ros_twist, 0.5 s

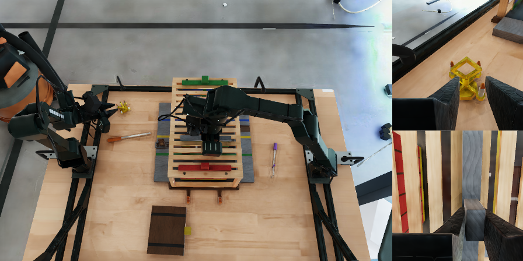R 61 -17 208, -1 19 -98, 100 1 0, 14. L 246 368 59, 51 -74 -43, -82 -57 0, 24. Camera -297 12 1047, 41 1 -91, 2 -100 0

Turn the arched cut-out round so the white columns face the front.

right_twist: {linear: {x: 0.000, y: -0.015, z: 0.050}, angular: {x: 0.09, y: -0.01, z: 0.00}}
right_gripper: {position: 0.000}
left_twist: {linear: {x: 0.000, y: 0.000, z: 0.000}, angular: {x: 0.00, y: 0.00, z: 0.00}}
left_gripper: {position: 0.024}
